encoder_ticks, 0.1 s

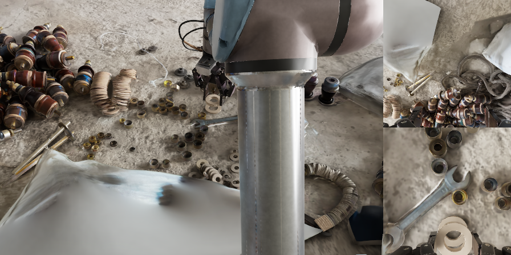R joints 77 -55 87 -122 -89 34, 685 -322 39, 0 0 -100, 72 70 0, 50. L joints 72 -127 113 -102 -82 -16, 366 362 413, 48 -1 -88, -1 100 -2, 88. Camera -118 0 714, 70 -22 -68, -30 -95 0
2925,1417,3043,664,1030,2432,50,2869,599,3329,888,1111,1862,88

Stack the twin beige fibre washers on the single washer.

2927,1431,3054,641,1030,2433,10,2869,599,3329,888,1111,1862,88
